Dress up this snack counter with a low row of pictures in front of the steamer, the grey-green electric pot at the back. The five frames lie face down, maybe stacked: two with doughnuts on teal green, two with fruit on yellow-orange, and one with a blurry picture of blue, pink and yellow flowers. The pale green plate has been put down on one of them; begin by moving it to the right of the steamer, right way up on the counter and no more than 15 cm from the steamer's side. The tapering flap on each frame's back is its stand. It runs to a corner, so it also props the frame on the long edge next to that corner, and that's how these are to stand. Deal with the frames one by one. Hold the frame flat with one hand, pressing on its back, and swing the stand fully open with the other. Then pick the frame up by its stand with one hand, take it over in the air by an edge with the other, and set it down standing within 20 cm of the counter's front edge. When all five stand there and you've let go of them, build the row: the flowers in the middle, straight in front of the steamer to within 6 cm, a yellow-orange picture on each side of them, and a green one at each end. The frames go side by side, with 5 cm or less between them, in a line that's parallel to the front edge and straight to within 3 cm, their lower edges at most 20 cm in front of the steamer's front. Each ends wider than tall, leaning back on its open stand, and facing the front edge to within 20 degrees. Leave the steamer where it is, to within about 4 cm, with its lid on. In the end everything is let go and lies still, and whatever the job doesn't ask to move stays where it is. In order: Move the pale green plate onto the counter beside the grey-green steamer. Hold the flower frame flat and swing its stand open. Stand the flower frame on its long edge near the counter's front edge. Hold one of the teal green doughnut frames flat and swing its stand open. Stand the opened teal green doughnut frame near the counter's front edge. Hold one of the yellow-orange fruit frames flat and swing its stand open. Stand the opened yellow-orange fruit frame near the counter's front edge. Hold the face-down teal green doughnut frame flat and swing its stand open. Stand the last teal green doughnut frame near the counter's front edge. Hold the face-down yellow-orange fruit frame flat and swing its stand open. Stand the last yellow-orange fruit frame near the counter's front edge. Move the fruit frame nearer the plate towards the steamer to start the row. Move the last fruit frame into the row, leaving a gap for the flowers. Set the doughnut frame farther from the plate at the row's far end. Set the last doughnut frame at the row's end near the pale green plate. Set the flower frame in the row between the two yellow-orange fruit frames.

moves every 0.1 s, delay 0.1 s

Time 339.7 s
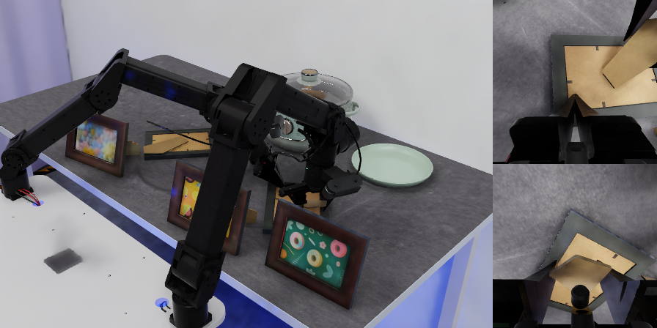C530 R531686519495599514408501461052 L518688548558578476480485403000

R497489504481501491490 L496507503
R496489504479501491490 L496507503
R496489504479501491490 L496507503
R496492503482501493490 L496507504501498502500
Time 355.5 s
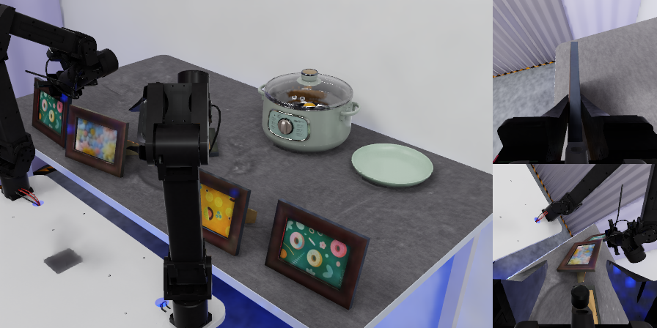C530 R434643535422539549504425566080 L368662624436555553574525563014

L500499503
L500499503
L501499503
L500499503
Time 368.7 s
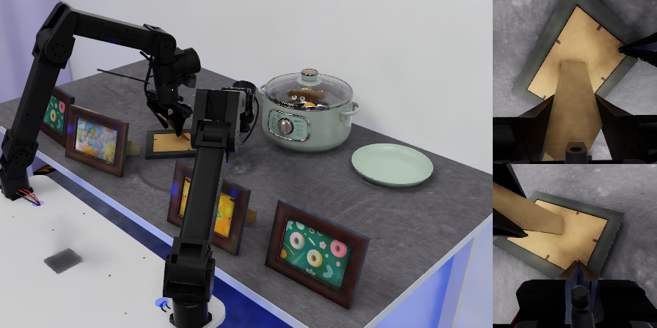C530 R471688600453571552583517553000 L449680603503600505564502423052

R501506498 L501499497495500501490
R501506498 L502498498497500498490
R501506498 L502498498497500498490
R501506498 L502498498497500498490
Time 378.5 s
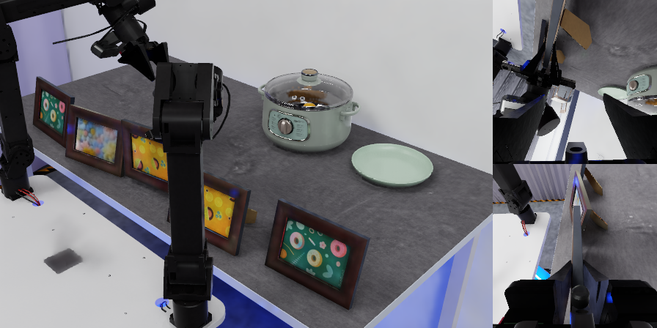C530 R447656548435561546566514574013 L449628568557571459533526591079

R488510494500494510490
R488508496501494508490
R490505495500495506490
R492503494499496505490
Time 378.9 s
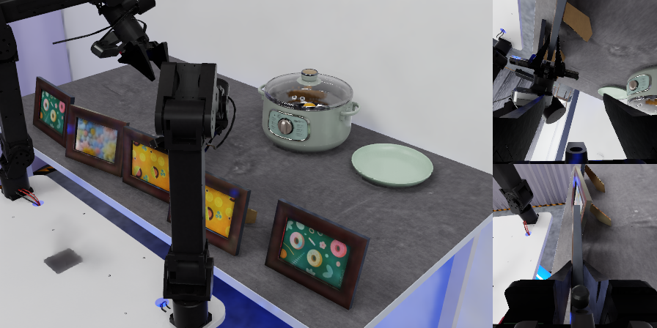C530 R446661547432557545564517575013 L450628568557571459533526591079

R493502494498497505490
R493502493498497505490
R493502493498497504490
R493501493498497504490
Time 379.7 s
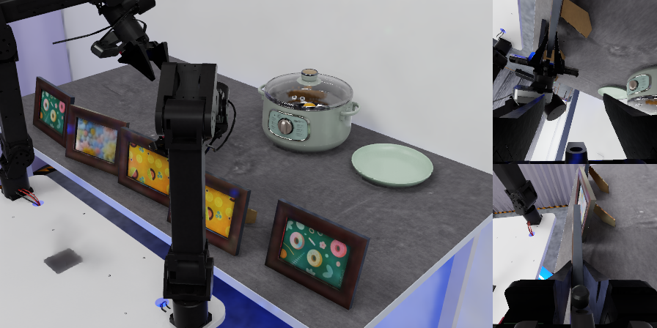C530 R445661546429555543562520576013 L450628568557571459533526591079

R499499499
hold
hold
hold
hold
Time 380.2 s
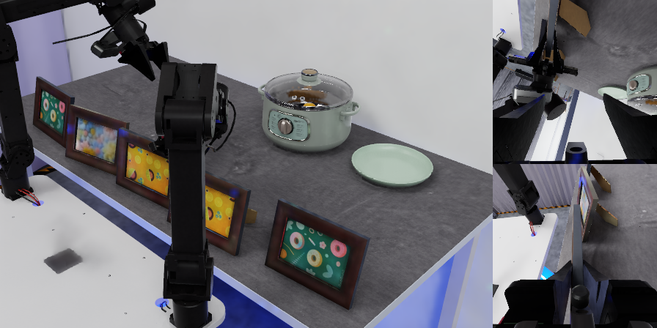C530 R445661546428555543561521576013 L450628568557571459533526591079

hold
R500499501500500500540
R500499501500500500540
R501500501500500500540
R502501502500501499520
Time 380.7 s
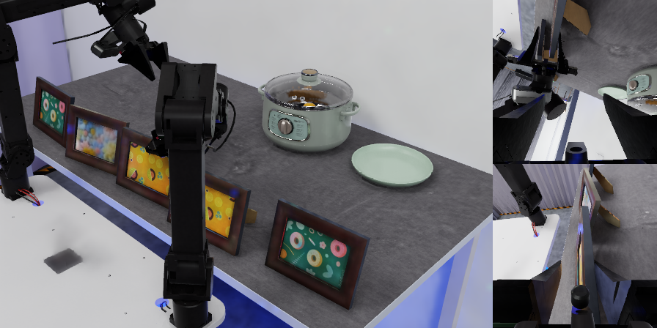C530 R444661545427554542560522577048 L450628568557571459533526591079

R502501502500501499507
R502501502
R502501502
R502501501
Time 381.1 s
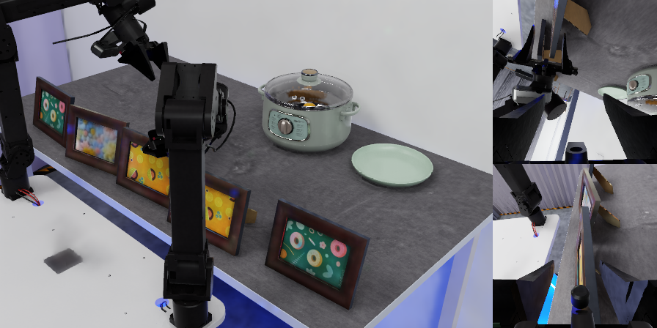C530 R444661546427554542560522577062 L450628568557571459533526591079

hold
R507490499
R513479497500500499500
R525475482
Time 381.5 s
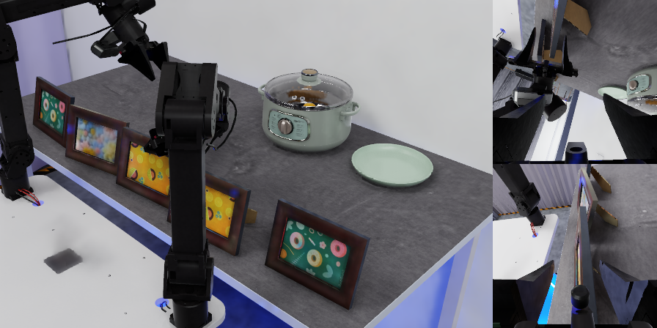C530 R446659546428555542561522576062 L450628568557571459533526591079

R533478468498499500500
R537489457495499502500
R534497452495498503500
R525501458496498503500
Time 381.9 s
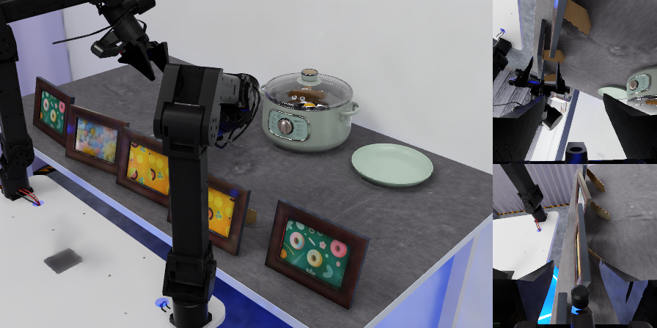C530 R459652535429556542563523574062 L450628568557571459533526591079

R517501467497497502500
R507500482499497502500
R501499492
R497498498
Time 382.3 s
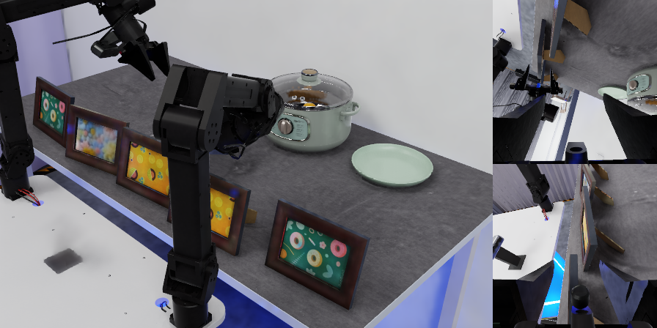C530 R466653525428557539562527574062 L450628568557571459533526591079

R497497499
R497497499
R497497499
R498498499
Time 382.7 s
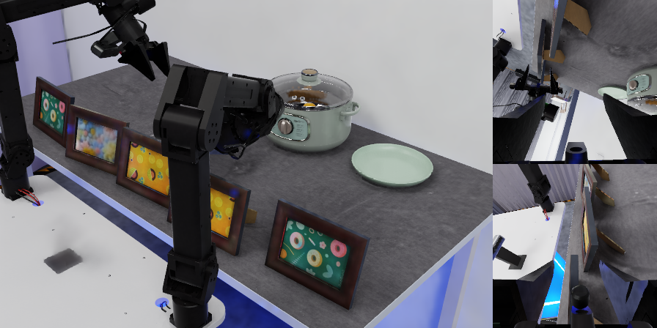C530 R466653525427557539561527574062 L450628568557571459533526591079

R499499499
hold
hold
hold
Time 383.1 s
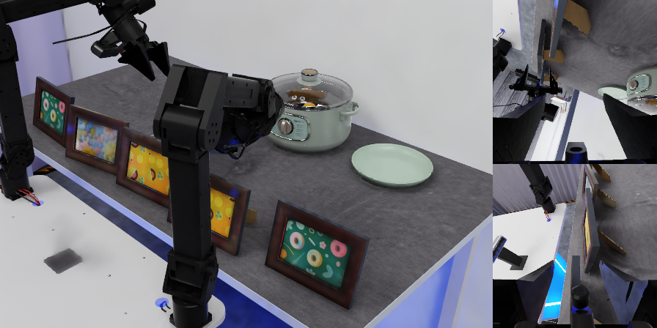C530 R465652525427556539561528575062 L450628568557571459533526591079

hold
R494508500
R489516499
R488519501500501500495
R490517503500501500495
R493514504500501499486
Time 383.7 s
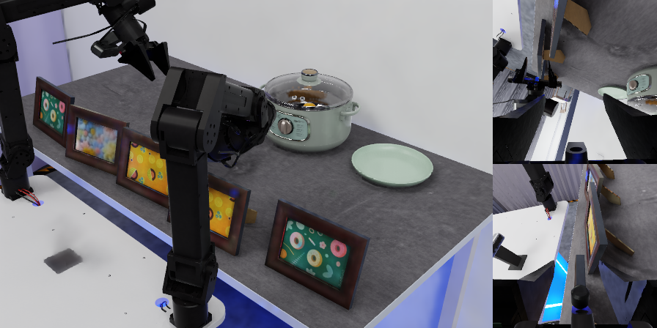C530 R461657524426555538560528575059 L450628568557571459533526591079

R494513503500501499488
R497510502500501499460
R500506502500501499460
R501504501499501499467
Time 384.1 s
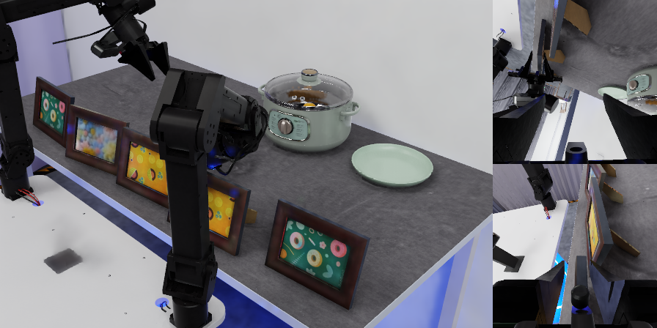C530 R459661525426555539560527575023 L450628568557571459533526591079

R500504500499501499487
R500503500499500499487
R501503500499500499487
R501503500
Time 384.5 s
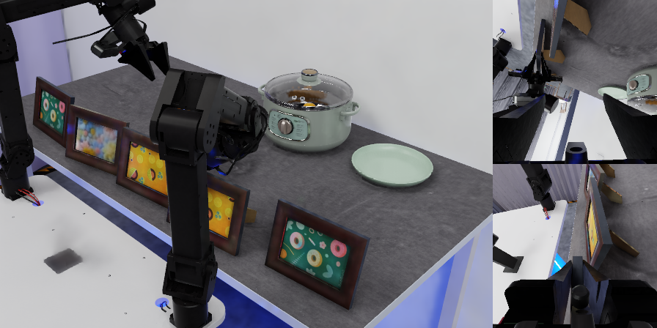C530 R459661525426555539560527575013 L450628568557571459533526591079

R501503500
R501502500
R500502500
R500502500
R501502500
R501502500
R501502500
R501502500
R501494500
R500487500
R508474502500500499490
R514460505502499499490
R533460512504498499490
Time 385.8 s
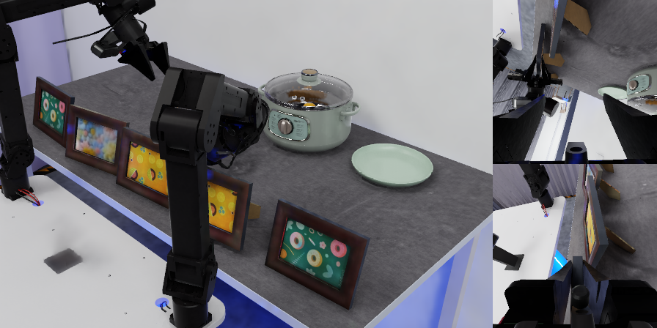C530 R462657526429559538562527574013 L450628568557571459533526591079

R547468516504498498490
R556482522504500498490
R555488526505502500490
R554494531505504502490
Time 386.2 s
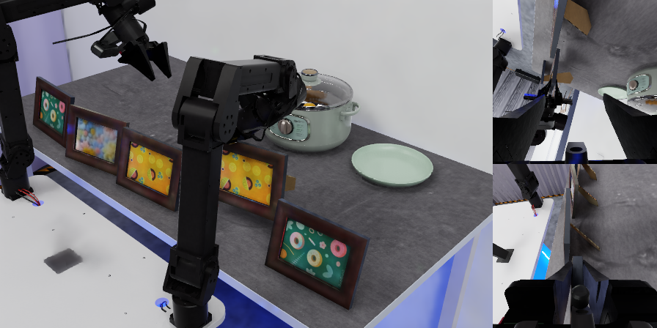C530 R481649534433562540563521575013 L450628568557571459533526591079

R555496533505506503490
R554499534505507504490
R553502534505508504490
R540507528504506505490
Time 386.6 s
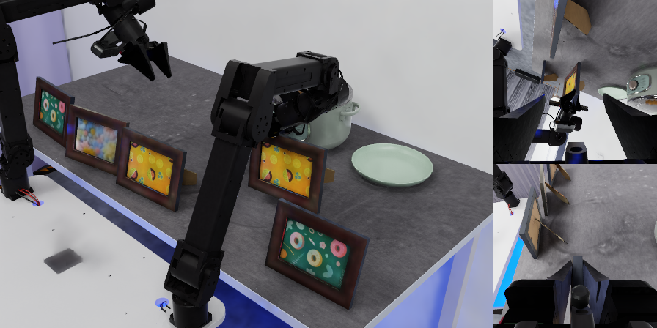C530 R504652546437562546569517570013 L450628568557571459533526591079

R529510522504505505490
R512509512504503506490
R503507506504502505490
R499505504504501505490
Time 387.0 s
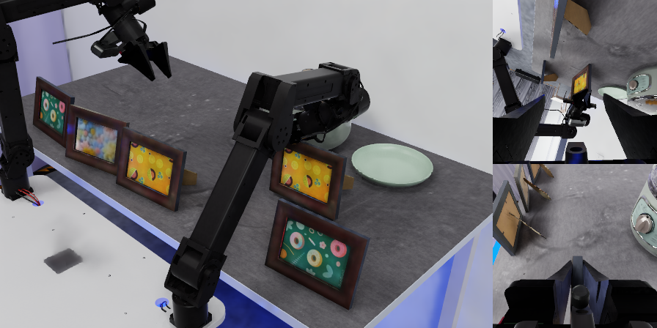C530 R514659552439562550572517567013 L450628568557571459533526591079

R499506504504501504490
R499502503503501503490
R500502502
R500502501
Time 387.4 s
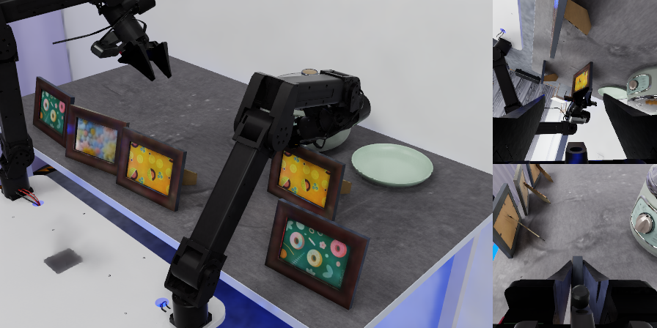C530 R514661553437558552572518567013 L450628568557571459533526591079

hold
R500502501
R500502501
hold
hold
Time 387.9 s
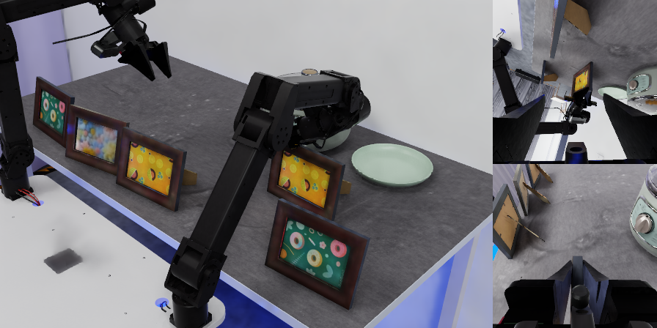C530 R514661553437558553572518567013 L450628568557571459533526591079

hold
hold
R500501500500500500540 L498506510506500501500
R500501500500500500540 L496513521512500501500
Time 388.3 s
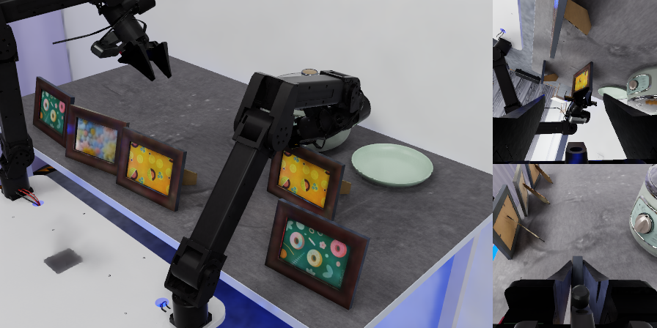C530 R514661553438558553573518566017 L449628569557571459533526591079

R504488497501500501540 L490523539522500503496
R508473494501500502520 L486530551528501504495
R498460489502500504506 L479531559532503507494
R483456485503500507500 L475530561533504509500
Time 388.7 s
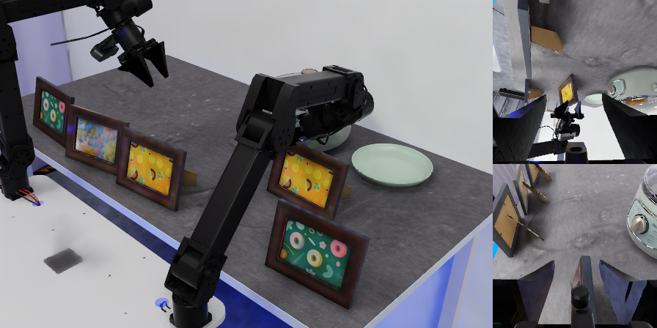C530 R516657552438559552572518567061 L446636583554581478533503594075

R461461486505499509500 L470528560532505513500
R449471487506498511500 L466527559531506515500
R444486490506498511500 L460524558530506518495
R445493491507499511500 L456522556529507520495
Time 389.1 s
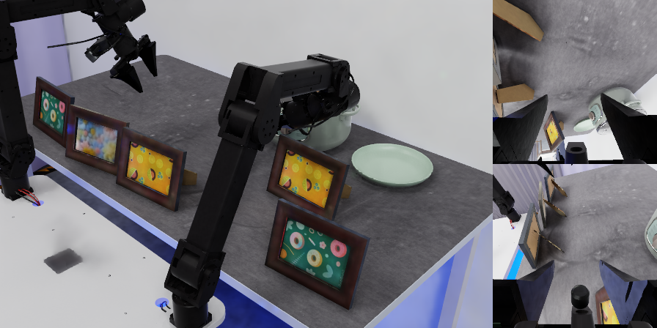C530 R502648546432551552569522569061 L435646604541591508539475588072

R448498491508499511500 L452517553527507523494
R449499492508499511500 L449514551525507525500
R454500493507499510500 L445511547522506528500
R459499495507500509500 L443509543520506530500
